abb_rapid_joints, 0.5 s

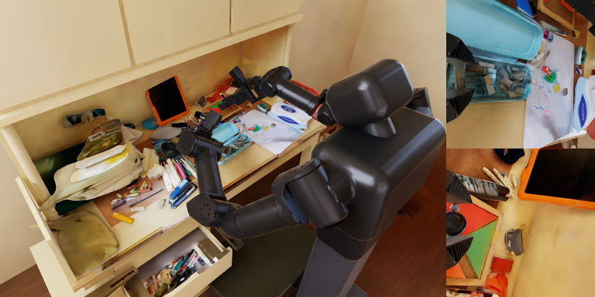R joints -62 -9 24 -48 -14 49 18, 768 -159 76, 72 29 -63, 38 -92 1, 42. L joints -44 21 -36 -82 -3 36 -69, 553 18 42, 11 -73 -67, -99 -15 0, 32. Camera -212 686 930, 57 -49 -66, -65 -76 0
T_ROB_R: MoveAbsJ [-61.6,-9.0,24.2,-48.4,-13.7,49.1,18.3], vmax, fine, tool0;
T_ROB_R: g_MoveTo 41.7;
T_ROB_L: MoveAbsJ [-44.0,21.4,-36.2,-82.0,-2.8,36.2,-68.8], vmax, fine, tool0;
T_ROB_L: g_MoveTo 32.3;

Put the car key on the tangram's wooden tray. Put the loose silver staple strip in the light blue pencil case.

T_ROB_R: MoveAbsJ [-62.9,-6.7,24.0,-39.4,-13.0,42.3,18.1], vmax, fine, tool0;
T_ROB_R: g_MoveTo 16.7;
T_ROB_L: MoveAbsJ [-43.4,20.9,-36.4,-80.3,-3.1,34.7,-68.3], vmax, fine, tool0;
T_ROB_L: g_MoveTo 19.3;
